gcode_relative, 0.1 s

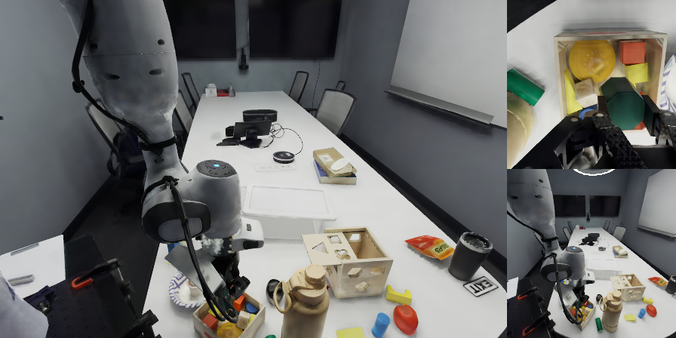R 375 -147 123, -1 0 -100, -10 100 0, 37. Camera 153 -473 664, 62 64 -46, 71 -70 0

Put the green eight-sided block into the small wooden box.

G91 G1 X-2.6 Y-1.9 Z-1.8 A0.0 B0.0 C0.0 S0.0
